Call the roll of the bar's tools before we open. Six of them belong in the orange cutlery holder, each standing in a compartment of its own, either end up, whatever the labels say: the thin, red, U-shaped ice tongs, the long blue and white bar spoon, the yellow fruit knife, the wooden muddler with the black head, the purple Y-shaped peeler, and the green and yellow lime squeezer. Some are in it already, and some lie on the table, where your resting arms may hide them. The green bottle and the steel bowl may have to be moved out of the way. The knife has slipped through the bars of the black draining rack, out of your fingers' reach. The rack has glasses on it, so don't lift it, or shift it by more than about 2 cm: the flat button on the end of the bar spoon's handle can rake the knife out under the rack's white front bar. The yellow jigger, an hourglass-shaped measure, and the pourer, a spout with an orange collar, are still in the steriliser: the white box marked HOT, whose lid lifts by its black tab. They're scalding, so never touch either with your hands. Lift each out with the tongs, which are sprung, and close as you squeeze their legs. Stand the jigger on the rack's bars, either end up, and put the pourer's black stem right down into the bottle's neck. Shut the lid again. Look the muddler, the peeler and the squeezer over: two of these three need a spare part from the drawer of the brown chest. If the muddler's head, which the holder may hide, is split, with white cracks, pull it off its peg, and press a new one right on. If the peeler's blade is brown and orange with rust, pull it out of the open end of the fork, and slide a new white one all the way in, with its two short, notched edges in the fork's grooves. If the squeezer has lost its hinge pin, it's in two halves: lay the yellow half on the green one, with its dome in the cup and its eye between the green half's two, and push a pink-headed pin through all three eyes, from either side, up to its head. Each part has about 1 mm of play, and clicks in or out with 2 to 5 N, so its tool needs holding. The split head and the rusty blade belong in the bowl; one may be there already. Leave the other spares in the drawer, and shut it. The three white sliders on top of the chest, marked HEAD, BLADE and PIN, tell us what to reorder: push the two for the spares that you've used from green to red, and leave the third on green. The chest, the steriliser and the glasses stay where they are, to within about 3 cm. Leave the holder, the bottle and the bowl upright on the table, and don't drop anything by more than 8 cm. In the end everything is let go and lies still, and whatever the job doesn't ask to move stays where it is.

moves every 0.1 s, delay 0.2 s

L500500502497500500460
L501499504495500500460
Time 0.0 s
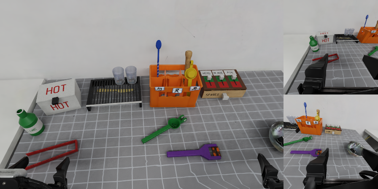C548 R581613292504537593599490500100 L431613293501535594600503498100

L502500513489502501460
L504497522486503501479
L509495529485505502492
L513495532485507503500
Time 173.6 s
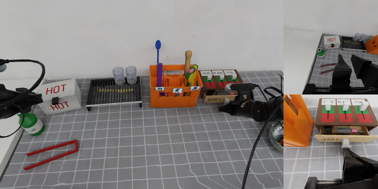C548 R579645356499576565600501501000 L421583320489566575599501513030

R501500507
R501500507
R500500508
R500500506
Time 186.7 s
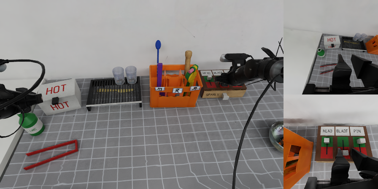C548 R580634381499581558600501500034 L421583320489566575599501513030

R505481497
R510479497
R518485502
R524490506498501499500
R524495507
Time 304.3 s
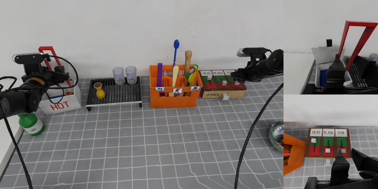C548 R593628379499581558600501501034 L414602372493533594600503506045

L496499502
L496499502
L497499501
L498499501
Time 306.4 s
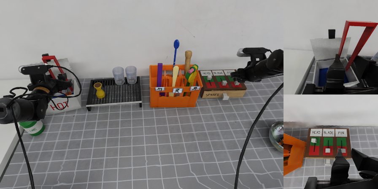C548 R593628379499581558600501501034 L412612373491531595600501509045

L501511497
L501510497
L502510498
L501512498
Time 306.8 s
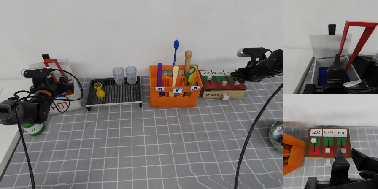C548 R593628379499581558600501501034 L412615373491531595600502509045

L501511497
L501508497
L501505497
L501504497
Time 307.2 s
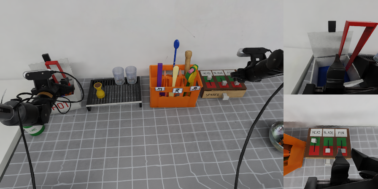C548 R593628379499581558600501501034 L412618373491531595600502509044

L501504497
L501504497
L501503498
L501502499
hold
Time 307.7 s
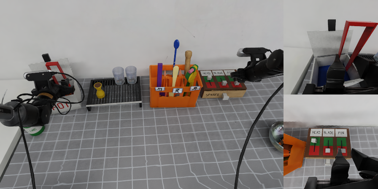C548 R593628379499581558600501501034 L412618373491531595600502508044

hold
L501500500500500500488
L500500500500500500488
L500500500500500500494
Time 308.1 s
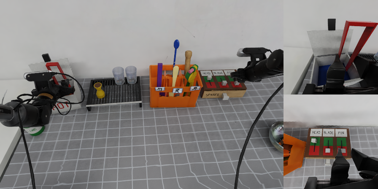C548 R593628379499581558600501501034 L412619373491531595600503508042

L500500500500500500495
L500500500500500500495
L500500500500500500505
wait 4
L501496499
L501492500
L501486499
L502480499500501500500
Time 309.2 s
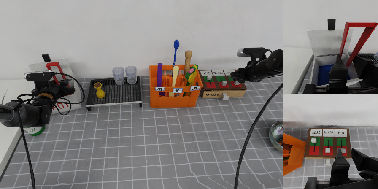C548 R593628379499581558600501501034 L412619372491532594600503508038

L501471500
L501465501
L501458502
L501454502
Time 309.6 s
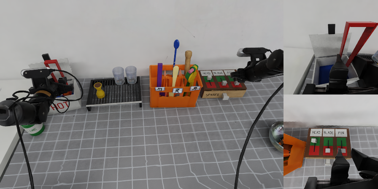C548 R593628379499581558600501501034 L413614372491533594600503509037

L501459501
L501466501
L501478500
L501487501
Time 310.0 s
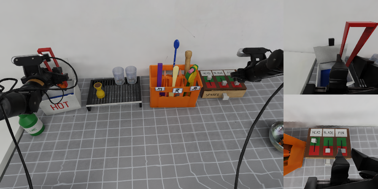C548 R593628379499581558600501501034 L412602372491532594600503509037

L501491501
L501491501
L501491502
L501490502
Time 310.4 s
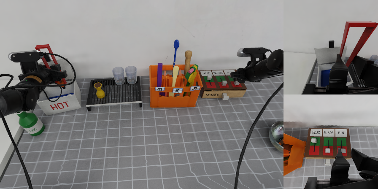C548 R593628379499581558600501501034 L412600372491533594600502509037

L501492501
L501495501
L501498500
hold
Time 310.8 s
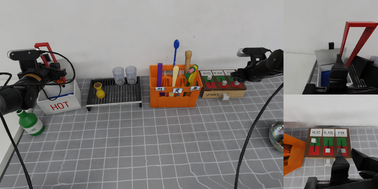C548 R593628379499581558600501501034 L412598372491532594600503508037

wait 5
L493497495500498500500
L487494490500496500500
L478491481499493500500
L471490473499491500500
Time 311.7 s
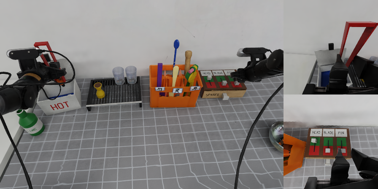C548 R593628379499581558600501501034 L412597372491531595600503508037

L472493474498491500500
L472494472499491500500
L472494469499491500500
L474495470499491500500
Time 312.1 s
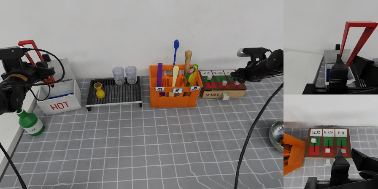C548 R593628379499581558600501501034 L405592365484531594599503516037

L475495468498491499500
L475496465498490499500
L478497467498491499500
L480499469499492499500
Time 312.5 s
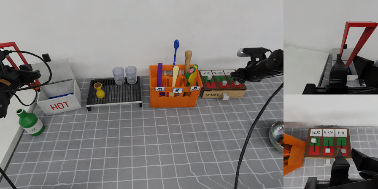C548 R593628379499581558600501501034 L397588355475530592597504525037

L483500472499492499500
L485502475498493499500
L488502478498494500500
L491503484498496500500
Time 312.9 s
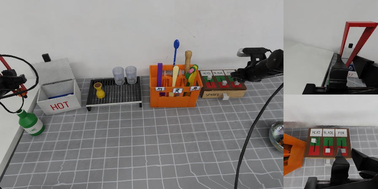C548 R593628379499581558600501501034 L391585346467530589594503534037

L493507487499497499500
L493510489499497499500
L494511490499497499500
L495508491
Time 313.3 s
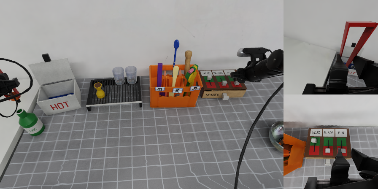C548 R593628379499581558600501501034 L388585341463531588593503538037

L495507494
L496508497
L497508498
L498507499
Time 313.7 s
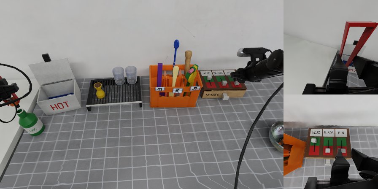C548 R593628379499581558600501501034 L387587338462532587592502539037

L497506499
L497506500
L497506500
L497506500
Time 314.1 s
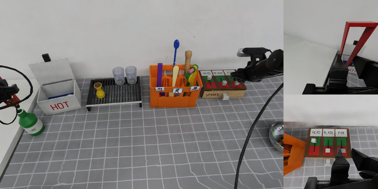C548 R593628379499581558600501501034 L387588338462531587592502539037

L498505500
L499503500
hold
hold
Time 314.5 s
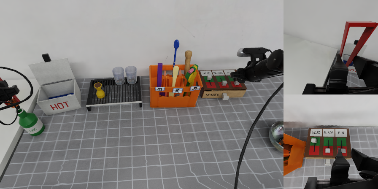C548 R593628379499581558600501501034 L387589338462532587592502540037

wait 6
L501501500
L502502500
L502503500499500501500
L502503499
L502503499
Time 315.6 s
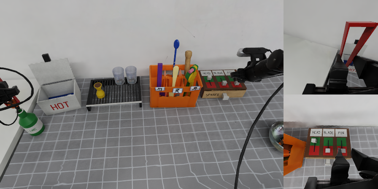C548 R593628379499581558600501501034 L387589338461532586592503540037

L503503500
L503503500
L503503500499500500500
L502502500
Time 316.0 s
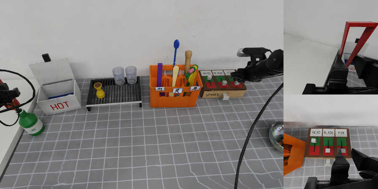C548 R593628379499581558600501501034 L386590337460532586591504540037

L502501501
L502501501
L502501501
L503501501
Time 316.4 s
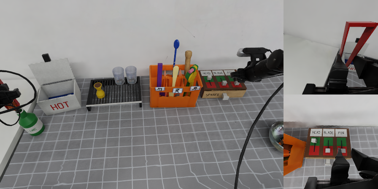C548 R593628379499581558600501501034 L387591337460532586591505541037

L502501501
hold
hold
hold
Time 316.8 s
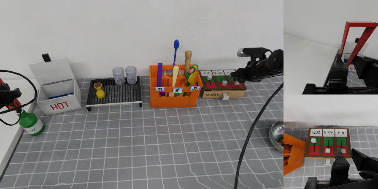C548 R593628379499581558600501501034 L387591337460533586591505540037

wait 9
L499501500
L499502499
L499503499
L499503499
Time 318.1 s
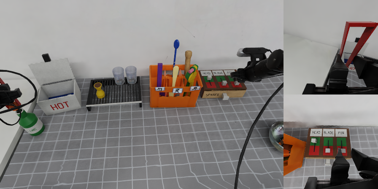C548 R593628379499581558600501501034 L387591337461533586591505540037

L499504499
L499504499
L499506499
L499507499501500501500
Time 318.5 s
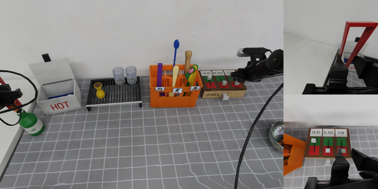C548 R593628379499581558600501501034 L387592337461534586592505540037

L499509499
L499510498
L499510498
L499510498
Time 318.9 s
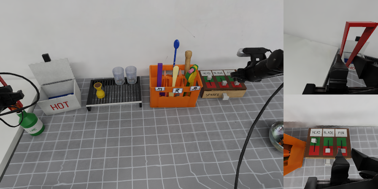C548 R593628379499581558600501501034 L387594338461533586592505540037

L499509498
L500507498
L500506498
L500506498
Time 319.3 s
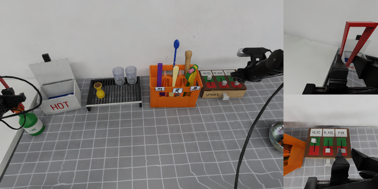C548 R593628379499581558600501501034 L387596338461532586592505540037

L500506497
L499506497
L500506497
L500506497
